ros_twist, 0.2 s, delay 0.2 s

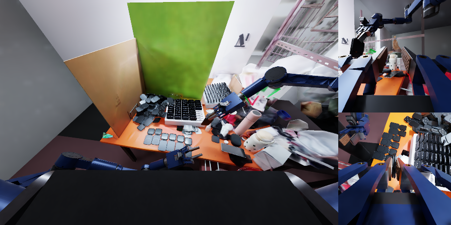R 399 -253 235, -4 58 -81, 100 6 -1, 7. L 217 -156 164, 17 -90 39, -98 -19 0, 29. Base. Camera 21 -1 682, 68 1 -73, 1 -100 0

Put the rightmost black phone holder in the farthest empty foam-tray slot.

right_twist: {linear: {x: 0.252, y: -0.075, z: -0.066}, angular: {x: -0.24, y: -0.01, z: -0.25}}
right_gripper: {position: 0.000}
left_twist: {linear: {x: 0.000, y: 0.000, z: 0.000}, angular: {x: 0.00, y: 0.00, z: 0.00}}
left_gripper: {position: 0.030}
cmd_vel: {linear: {x: 0.000, y: 0.000}, angular: {z: 0.00}}
